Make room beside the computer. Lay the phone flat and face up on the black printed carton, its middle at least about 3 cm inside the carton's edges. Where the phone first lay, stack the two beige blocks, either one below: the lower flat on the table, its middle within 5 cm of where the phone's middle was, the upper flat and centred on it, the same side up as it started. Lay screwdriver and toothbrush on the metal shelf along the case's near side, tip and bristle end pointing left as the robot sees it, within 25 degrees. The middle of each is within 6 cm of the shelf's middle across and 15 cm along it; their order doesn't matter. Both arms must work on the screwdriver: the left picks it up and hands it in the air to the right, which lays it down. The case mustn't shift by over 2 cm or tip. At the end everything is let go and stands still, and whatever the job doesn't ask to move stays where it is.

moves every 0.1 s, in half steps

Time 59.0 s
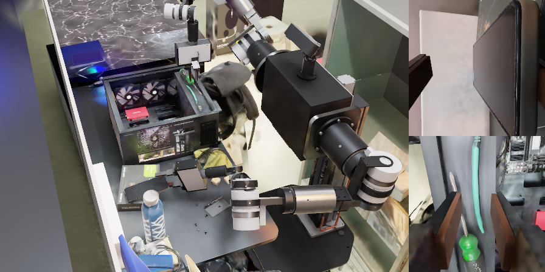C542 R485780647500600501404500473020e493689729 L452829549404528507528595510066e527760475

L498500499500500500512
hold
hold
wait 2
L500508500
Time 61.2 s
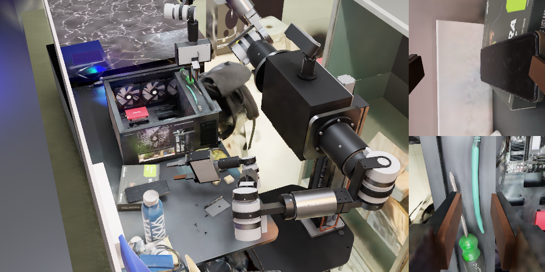C542 R485780647500600501404500473020e493689729 L465821553404528507528595510073e528767471

L502490501
hold
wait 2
L500500500503498499500e499498502
L500502500509492493500e500494506
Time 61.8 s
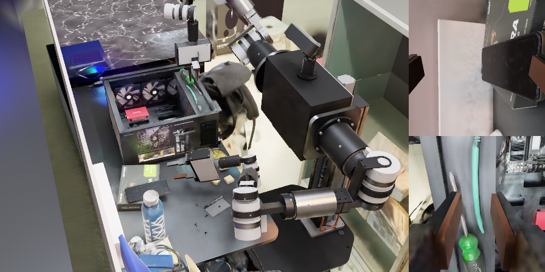C542 R485780647500600501404500473020e493689729 L465820553405529506530595512073e527766471

L500504500520486486500e498490512
L504508500528480483500e498484516
L510510502534474479500e498480523
L519514507540468472500e498478527
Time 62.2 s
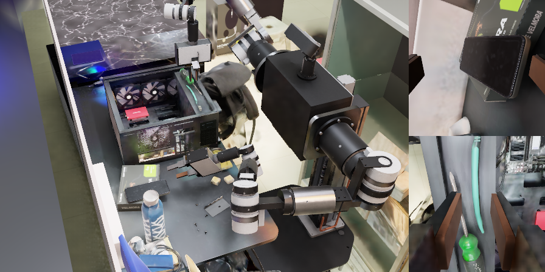C542 R485780647500600501404500473020e493689729 L466823553410543498539584539073e527763475

L530516511544464469500e498476529
L543518516542464469500e499474532
L556518521540462468500e499474532
L565518525540460468500e501476532
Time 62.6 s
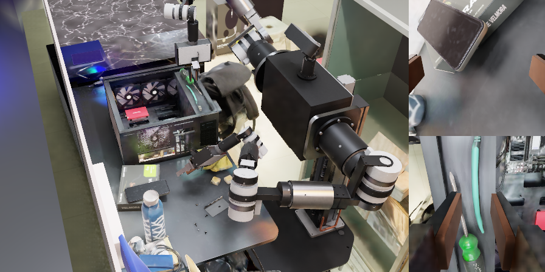C542 R485780647500600501404500473020e493689729 L477827556425566491540556573073e527758482

L573518528536462467500e501476530
L575514528531464469500e502478529
L571508527525468473500e503482527
L564506524517474477500e502486522
